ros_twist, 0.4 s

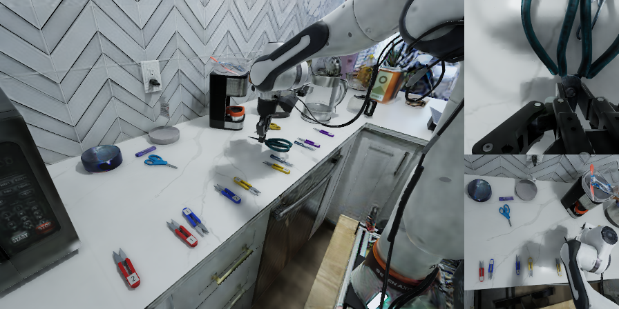R 503 -210 59, -1 2 -100, -22 98 2, 19. Camera 152 512 478, 48 -70 -53, -81 -59 5

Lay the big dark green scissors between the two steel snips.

twist: {linear: {x: -0.104, y: -0.091, z: -0.006}, angular: {x: 0.00, y: -0.01, z: -0.33}}
gripper: {position: 0.001}
